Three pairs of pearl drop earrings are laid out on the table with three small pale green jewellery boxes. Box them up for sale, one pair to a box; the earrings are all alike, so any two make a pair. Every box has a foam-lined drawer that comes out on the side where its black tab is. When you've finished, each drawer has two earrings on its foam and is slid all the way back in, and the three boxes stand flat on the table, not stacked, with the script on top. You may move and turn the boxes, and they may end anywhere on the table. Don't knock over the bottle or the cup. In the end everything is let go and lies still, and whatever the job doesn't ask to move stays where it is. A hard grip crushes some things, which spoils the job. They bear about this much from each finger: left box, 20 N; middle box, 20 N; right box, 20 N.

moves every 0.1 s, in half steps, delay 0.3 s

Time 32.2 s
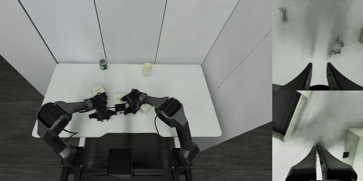C559 R507735349499600499580501560004 L461729336497600494599503512025

R504506498 L507490514503552496500
R504498498 L510490520503552496500
R504488498 L511492521504552498500
R504478495 L512494523504552498500
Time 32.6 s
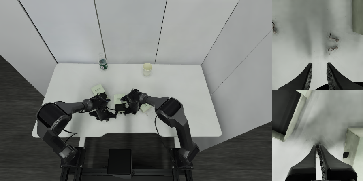C559 R507735349499600499580501560004 L461729336497600494599502488025

R506466495 L512496523502552499500
R512456489 L513494525502552499500
R518446482 L513494525502552499500
R524442476 L512494523500550500500
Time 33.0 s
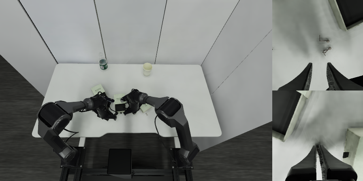C559 R507735349499600499580501560004 L463728339497600496590501457025

R526446473 L510496520500546500500
R524454476 L507496517500536500500
R518458479 L506494515500532500500
R516462483 L506494515500530500500
